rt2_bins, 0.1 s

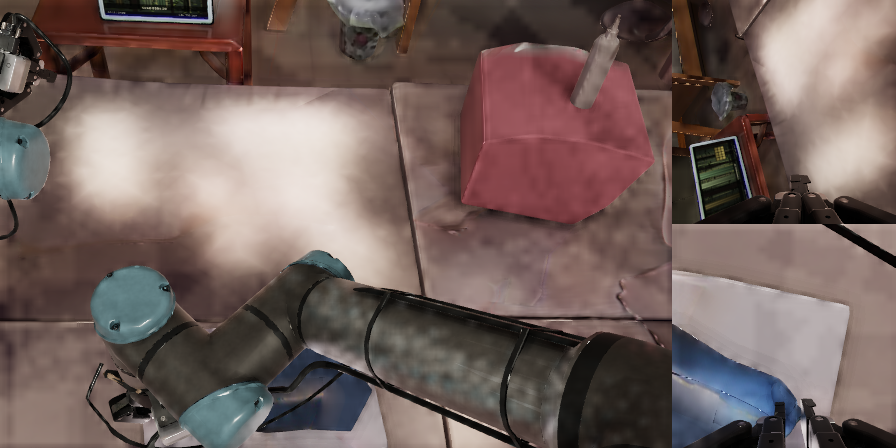R 323 152 54, 0 0 -100, -41 91 0, 16. L 709 339 299, 64 -30 -71, -65 30 -70, 0. Camera 47 31 868, 59 -12 -80, -5 -99 11

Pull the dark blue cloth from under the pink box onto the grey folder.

0 128 128 127 128 128 128 255 128 128 128 128 128 128 255
